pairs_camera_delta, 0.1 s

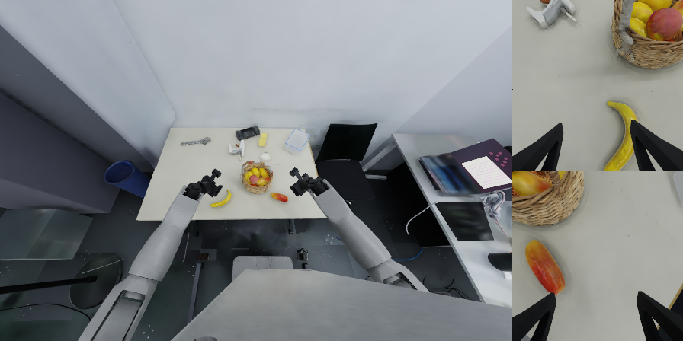R 235 78 884, -21 2 98, 76 -63 17, 78. L -225 76 872, 28 -10 95, 79 59 -17, 66. Base. Camera 973, 0 -51 -86

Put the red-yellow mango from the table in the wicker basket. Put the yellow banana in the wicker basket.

R: position x=-23 y=+32 z=+16 rotation rx=-5.9 ry=-1.9 rz=-10.7 grip=-4 | L: position x=-2 y=+39 z=+13 rotation rx=-4.6 ry=+4.9 rz=+12.4 grip=-6 | base forward=+0 left=+0 turn_left=+0.0
